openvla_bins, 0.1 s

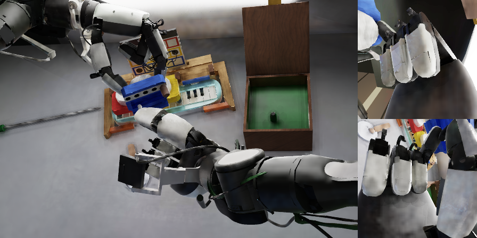R -54 -1 673, -38 -86 33, -5 -34 -94, 10, tips 40 91 66, 42 55 72, 22 76 5, 36 77 -8, 48 76 -26. L -61 -59 723, 32 82 -47, 94 -33 7, 42, tips 37 -100 66, 37 -31 69, 23 -70 6, 37 -68 -8, 51 -65 -21. Camera 719, -22 -59 -77

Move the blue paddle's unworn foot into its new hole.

127 128 128 128 128 129 0 128 128 128 128 128 128 128 128 128 128 128 128 128 128 128 128 128 128 128 128 128 0 128 128 128 128 128 128 128 128 128 128 128 128 128 128 128
